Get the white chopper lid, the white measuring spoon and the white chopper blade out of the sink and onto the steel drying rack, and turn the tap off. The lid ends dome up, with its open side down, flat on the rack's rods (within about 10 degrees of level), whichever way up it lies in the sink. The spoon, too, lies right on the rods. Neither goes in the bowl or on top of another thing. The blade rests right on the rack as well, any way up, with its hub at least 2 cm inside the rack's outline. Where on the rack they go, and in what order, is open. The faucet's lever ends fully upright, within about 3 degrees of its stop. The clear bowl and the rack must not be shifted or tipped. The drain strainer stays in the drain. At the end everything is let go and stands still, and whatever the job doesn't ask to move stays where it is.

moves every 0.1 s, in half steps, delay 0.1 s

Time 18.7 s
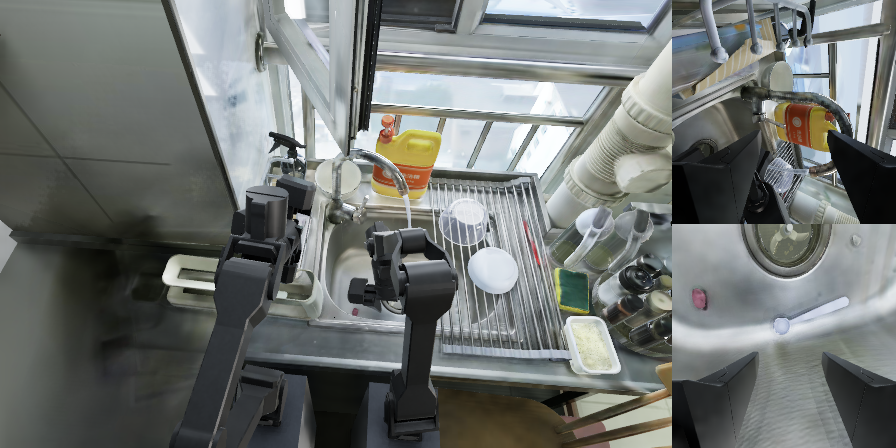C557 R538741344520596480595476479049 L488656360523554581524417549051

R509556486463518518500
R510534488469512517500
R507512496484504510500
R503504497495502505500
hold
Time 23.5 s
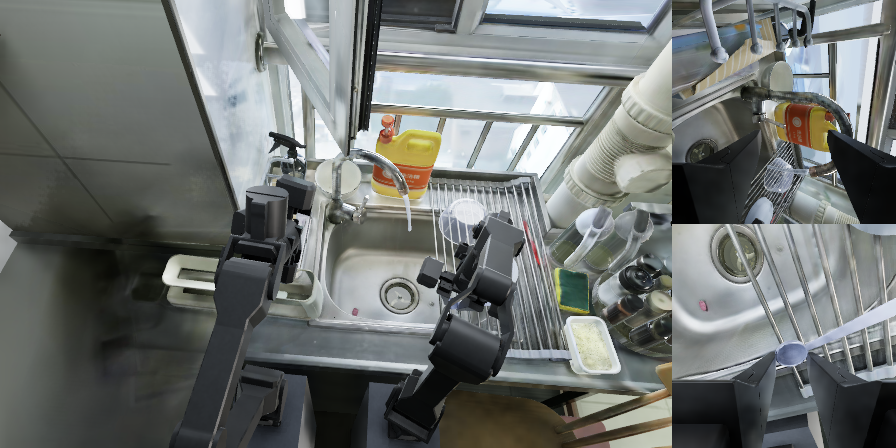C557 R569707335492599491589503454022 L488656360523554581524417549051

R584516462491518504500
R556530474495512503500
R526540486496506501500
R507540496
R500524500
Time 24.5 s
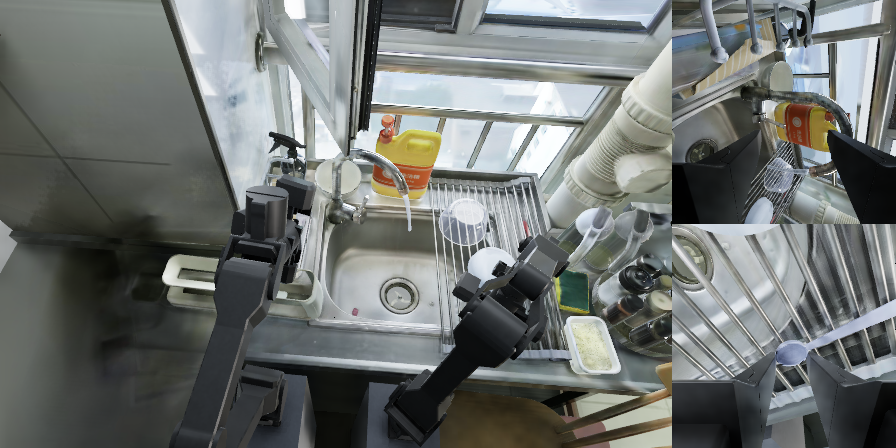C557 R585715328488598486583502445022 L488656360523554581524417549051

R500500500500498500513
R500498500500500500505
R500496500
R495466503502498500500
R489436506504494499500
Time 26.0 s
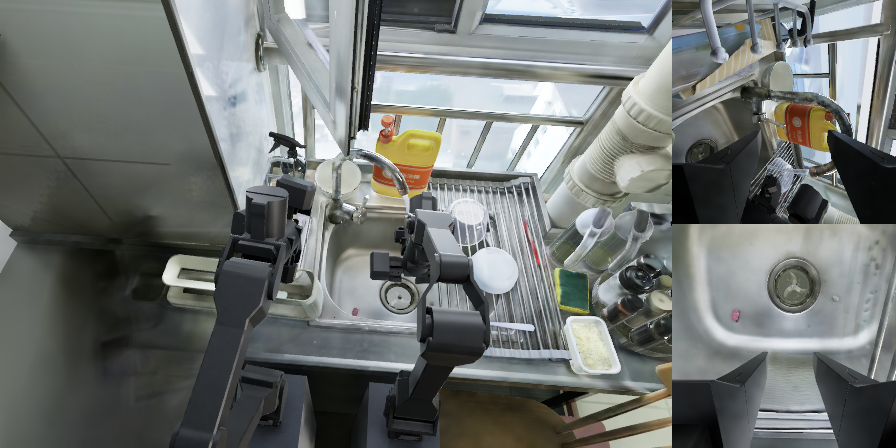C557 R544717354504600506600496498034 L488656360523554581524417549051

R483626514500492453500
R483624516495496460500
R500620527493496479500
R512618536491498498500
R534596544494498522500
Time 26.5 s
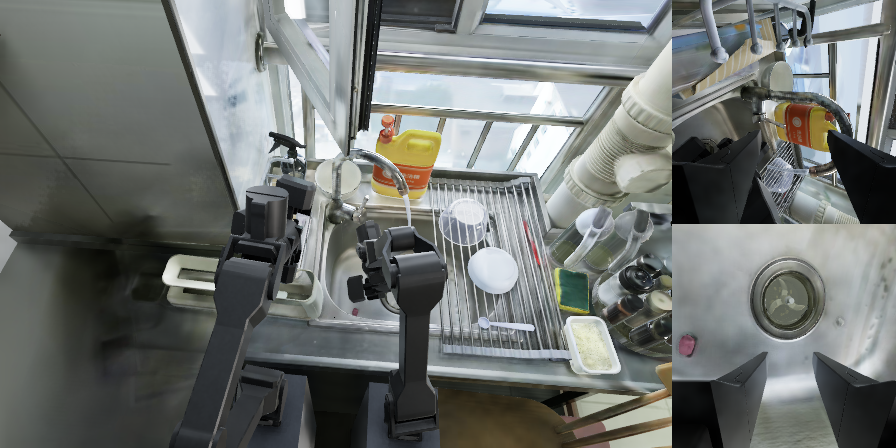C557 R542747359533594505594467506034 L488656360523554581524417549051

R545576548496498540500
R541548538498498537500
R529530529500498527500
R513512512501500512500
R505504503
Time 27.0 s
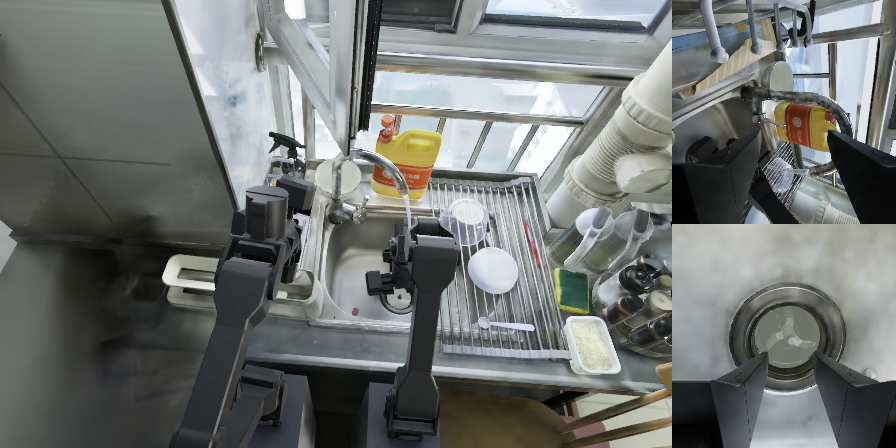C557 R550762367508600503599491507034 L488656360523554581524417549051

hold
hold
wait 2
R504518501
R511538502
R510544500500500500495
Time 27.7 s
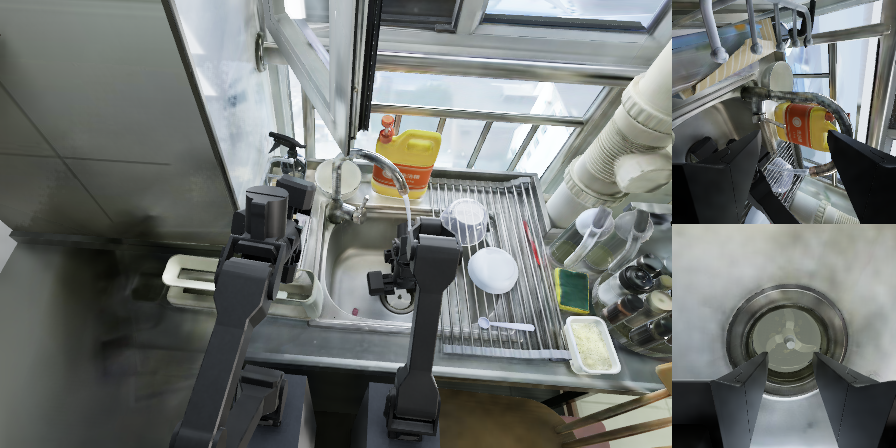C557 R550764368507600503599493507034 L488656360523554581524417549051

R506540501500500500495
R502534500500500500495
R500530502
R498518500500498500495
R500506500500500500492
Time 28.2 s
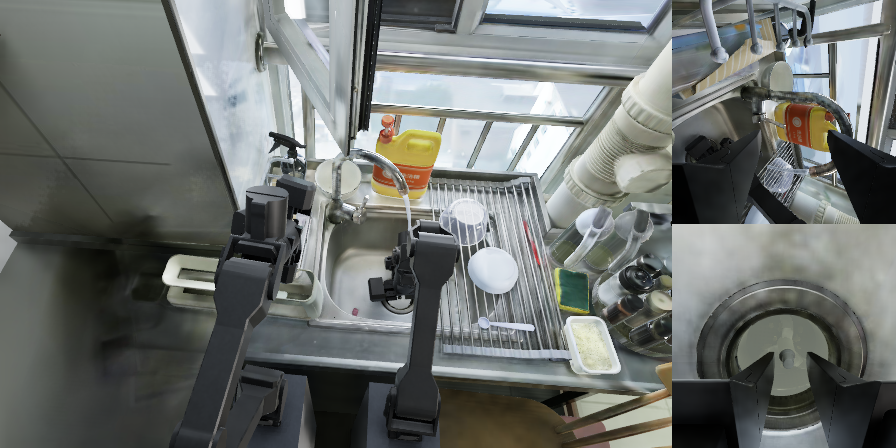C557 R552773367507600503599492507025 L488656360523554581524417549051

R500500500498500500495
R498500500498500500492
R502500502500500500492
R500502500500500502494
R502502498500500500495
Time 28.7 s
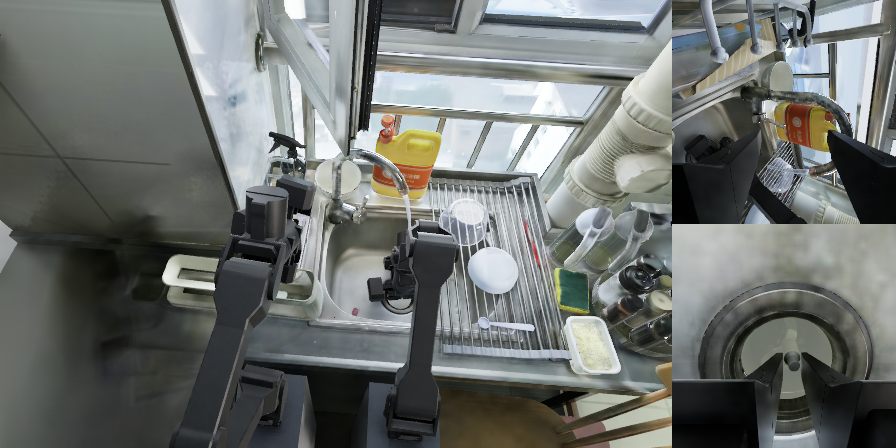C557 R551773368507600503599493507012 L488656360523554581524417549051

R502500500500500498495
R502500500500500498495
R500500500500500500495
R502500500500500500495
R500500500500500500506
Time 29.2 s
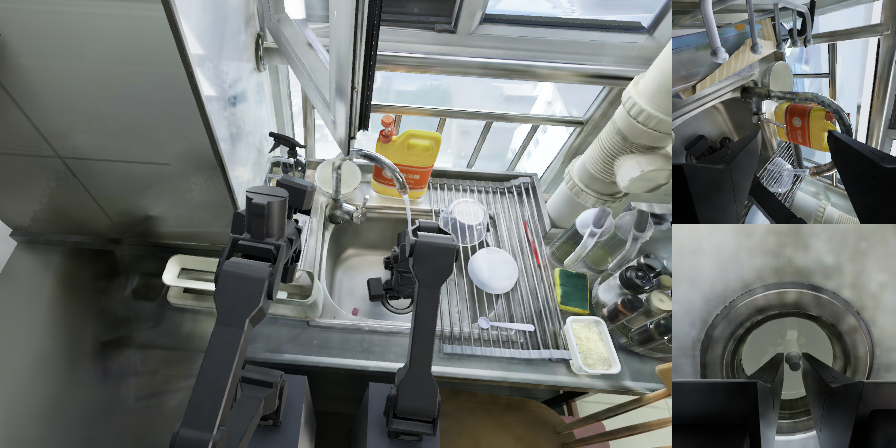C557 R551773368507600503599493508010 L488656360523554581524417549051

hold
hold
R500470500
R500438500
R489418498
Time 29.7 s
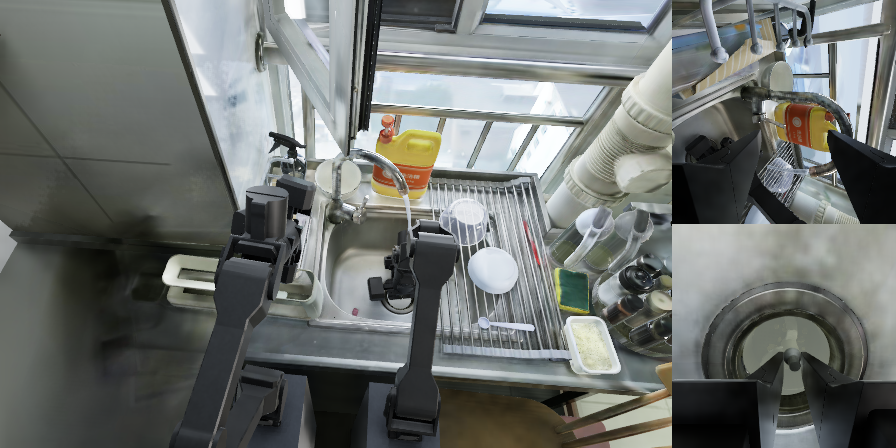C557 R551770368507600503599493507011 L488656360523554581524417549051

R480414494502502502500
R434436479508508509500
R394460465513512514500
R400442462511512514500
R427412465508512510500
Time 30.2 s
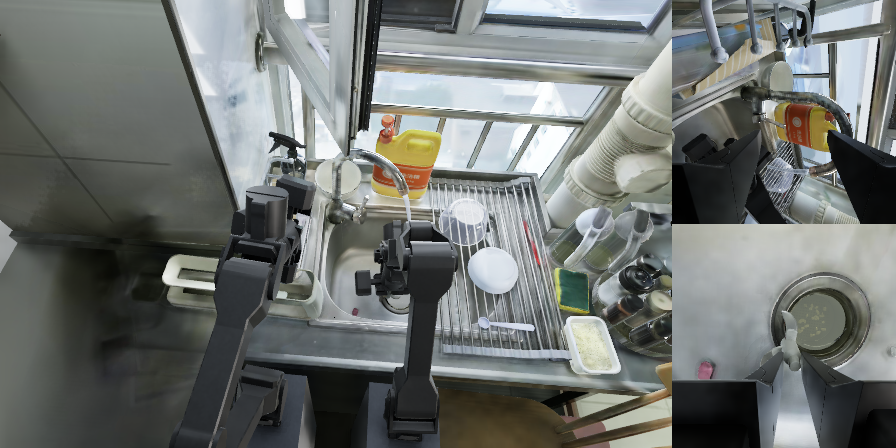C557 R538753363503600508600497501011 L488656360523554581524417549051

R465386473505508505500
R488378474500506502500
R502372479500506500500
R503372477500506500500
R521378475500508500500
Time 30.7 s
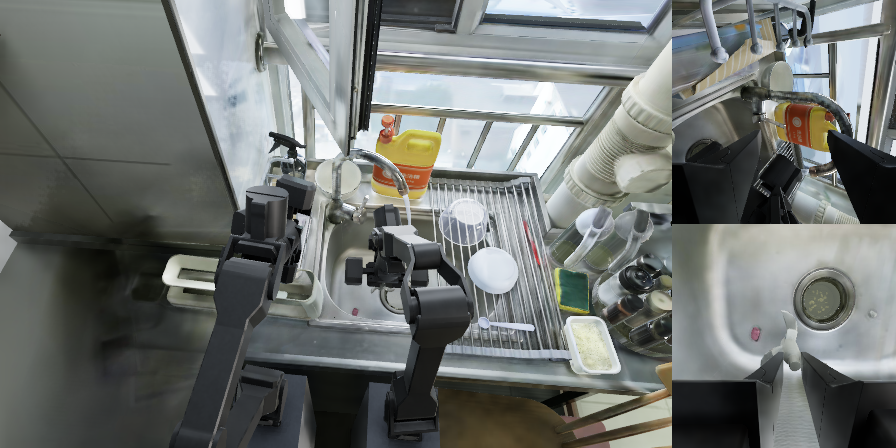C557 R533725357502599510600499494011 L488656360523554581524417549051

R539384473498510500500
R571410470496512499500
R596432471495514497500
R615468471493514495500
R620488476493514495500
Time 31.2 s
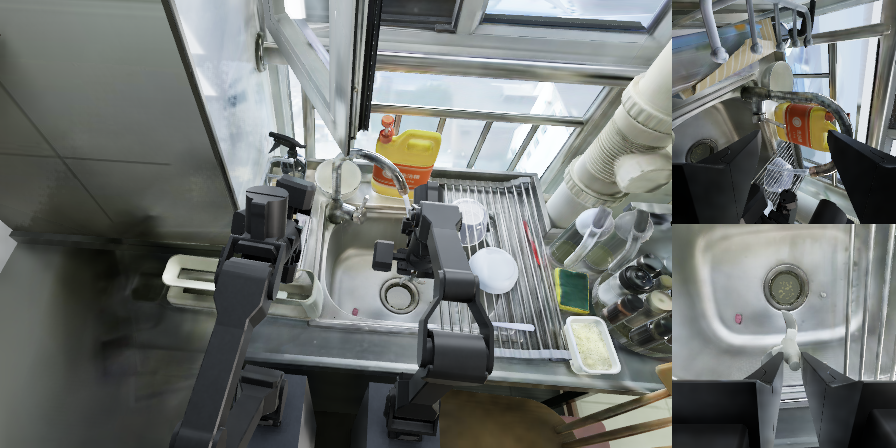C557 R549702351504600507598497483011 L488656360523554581524417549051

R620502478493514495500
R614506480493512497500
R579520485496508499500
R543532493498504498500
R514538497
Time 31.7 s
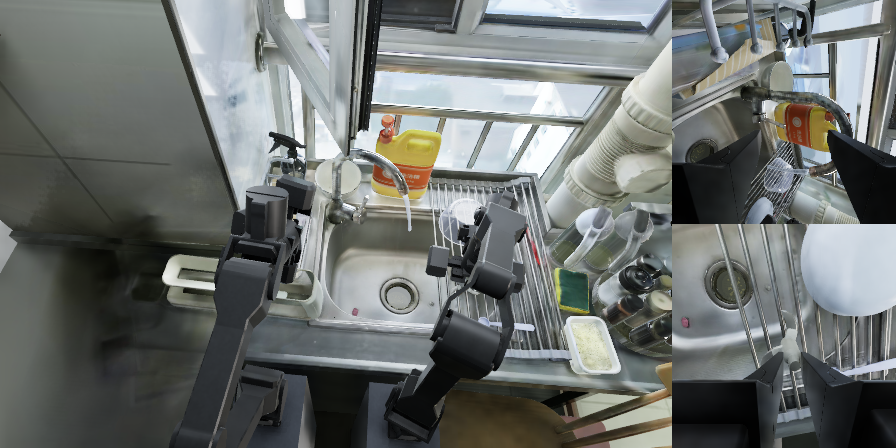C557 R575704346508600501596493474011 L488656360523554581524417549051

R504536499
R497520503
R496506501
hold
hold
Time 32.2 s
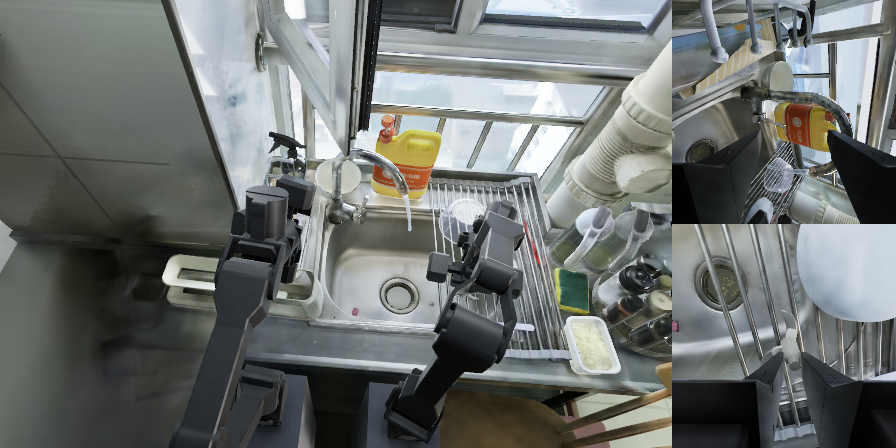C557 R576710345508600500596492473011 L488656360523554581524417549051

R497500503
R497500503
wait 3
R500498500500500500533
R500498500500500500533
R500498500500500500521
R500496500
R498468500
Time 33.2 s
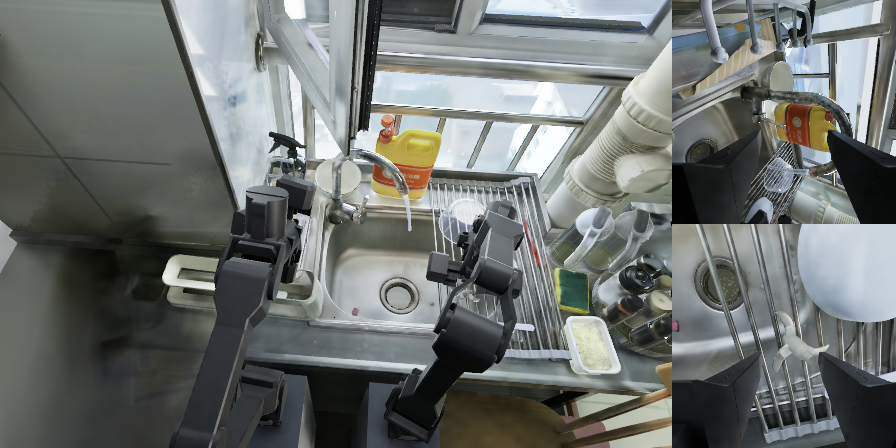C557 R576709345508600500596492473044 L488656360523554581524417549051

R500440500
R480418494512500499511
R459408490522500499511
R440404488531500500518
R433404484535500499512
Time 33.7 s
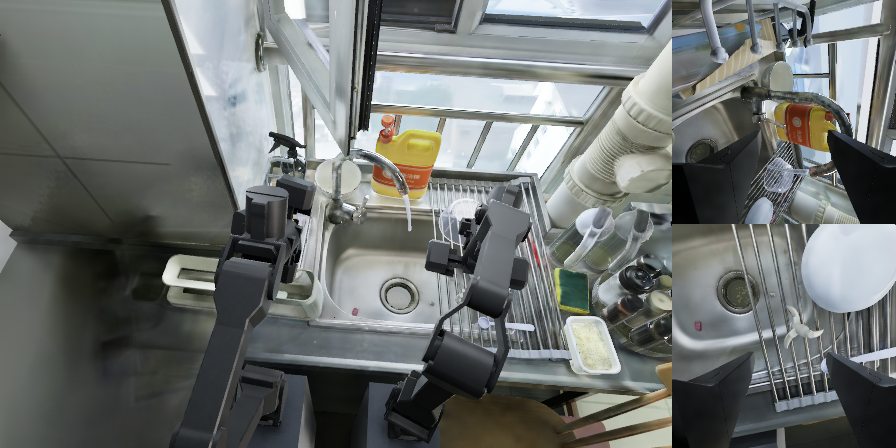C557 R571692345509599511596494473059 L488656360523554581524417549051

R435414483535498499518
R441420484532498497511
R456442487524500499510
R468460493516500499500
R487482497508500498500
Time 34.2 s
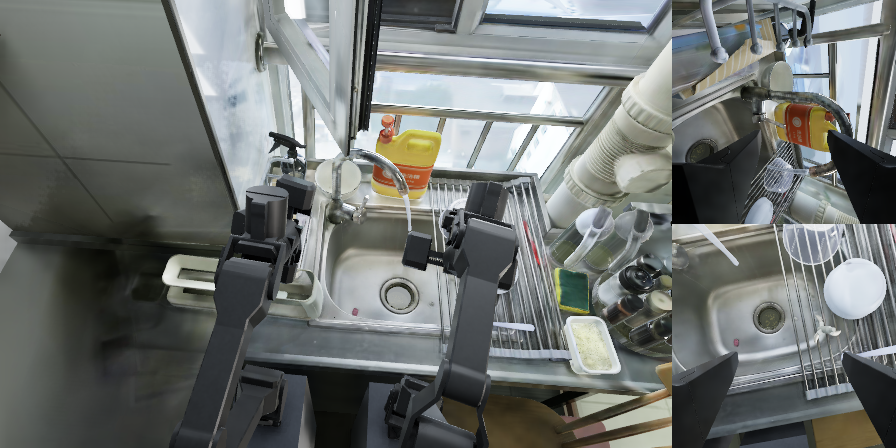C557 R557673342510593536596500472084 L488656360523554581524417549051

R496494499
hold
hold
hold
hold
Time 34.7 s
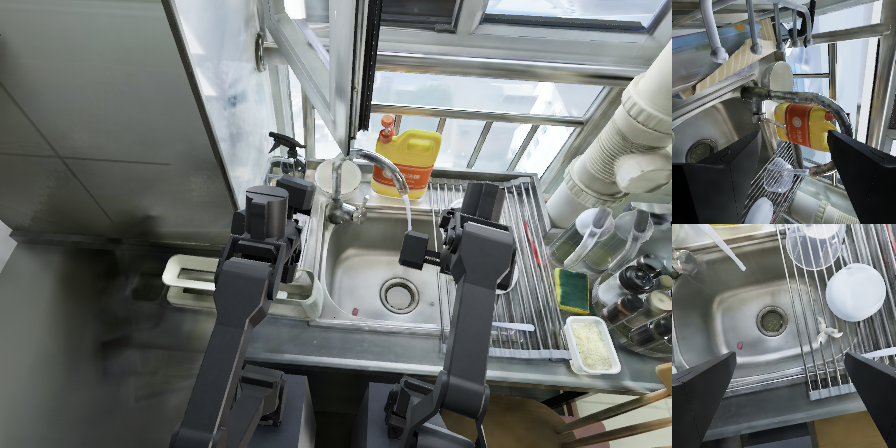C557 R556671342511592538596500473085 L488656360523554581524417549051

hold
hold
hold
hold
hold
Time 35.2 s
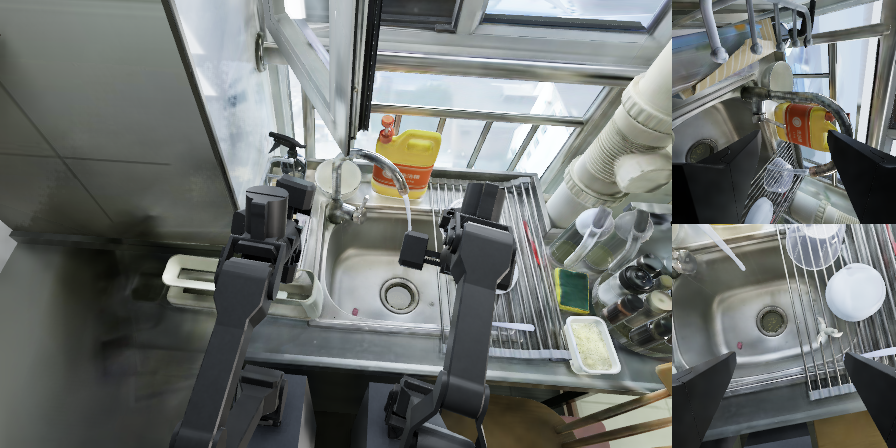C557 R556671342511592538596500473085 L488656360523554581524417549051

hold
hold
hold
hold
hold
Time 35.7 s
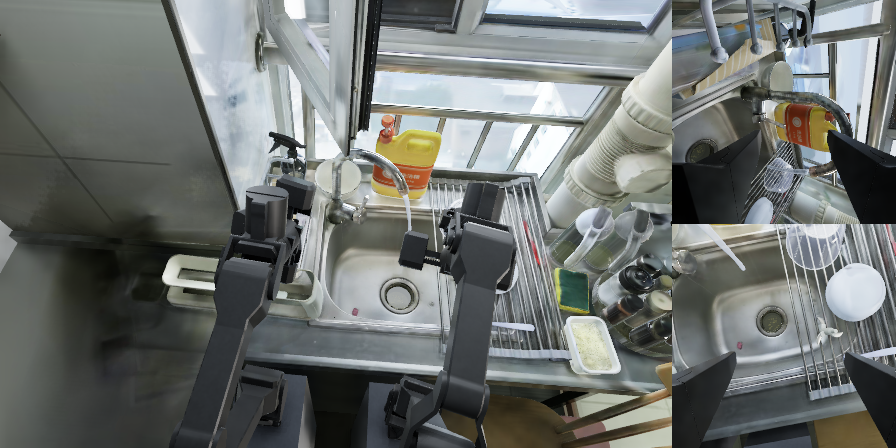C557 R556671342511592538596500473085 L488656360523554581524417549051

done
